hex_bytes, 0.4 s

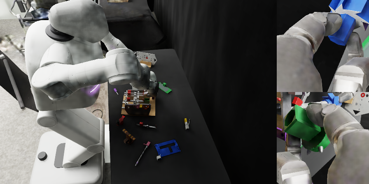R 46 883 880, -42 69 59, -73 -64 23, 18, tips -43 -81 195, -42 -108 196, -24 -78 97, -5 -82 91, 16 -87 80. L 63 962 1072, 41 -19 -89, 43 90 1, 14, tips -41 84 193, -43 107 194, -25 77 99, -5 79 94, 14 83 85. Camera 1058, 0 73 69, 100 0 0

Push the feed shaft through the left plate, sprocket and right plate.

8DC75280685BB1D66EFFF800800800800800800800800800800800800800800800800800800800800800FFF800800800800800800800800800800800800800800800
